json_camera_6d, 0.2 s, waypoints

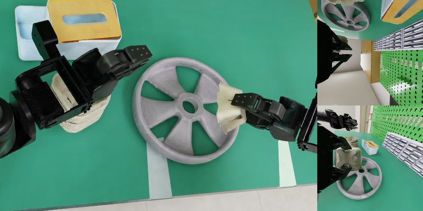R 178 4 879, -81 -24 54, 40 45 80, 62. L -32 -96 767, 77 -41 50, 33 -40 -85, 14. Camera 887, 33 -41 -85
{"right": {"position": [0.178, 0.004, 0.879], "rotation": [0.434, -0.860, 0.270, 0.396, 0.451, 0.800], "gripper": 0.062}, "left": {"position": [-0.032, -0.096, 0.767], "rotation": [-0.549, -0.818, 0.173, 0.334, -0.405, -0.851], "gripper": 0.014}}

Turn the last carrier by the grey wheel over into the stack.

{"right": {"position": [0.087, -0.047, 0.820], "rotation": [0.470, -0.771, 0.429, -0.067, 0.453, 0.889], "gripper": 0.047}, "left": {"position": [-0.032, -0.100, 0.768], "rotation": [-0.509, -0.838, 0.197, 0.331, -0.401, -0.854], "gripper": 0.014}}
